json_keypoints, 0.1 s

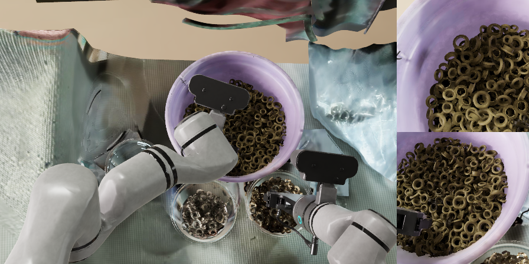R 291 -148 75, 36 18 -91, -9 -97 -22, 22. L 396 -33 57, 25 -10 -96, -38 -93 0, 15. Camera 113 12 1063, 30 -1 -95, -4 -100 0
{"right": {"points": [247.1, -168.6, 184.4, 292.6, -127.0, 79.3, 289.0, -168.0, 70.0]}, "left": {"points": [366.2, -20.8, 172.8, 389.0, -48.8, 57.1, 402.4, -16.3, 57.2]}}

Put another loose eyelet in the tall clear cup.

{"right": {"points": [247.2, -168.7, 184.5, 292.7, -127.2, 79.4, 289.1, -168.1, 70.1]}, "left": {"points": [367.6, -20.3, 192.6, 390.0, -44.8, 76.4, 400.3, -18.9, 76.3]}}
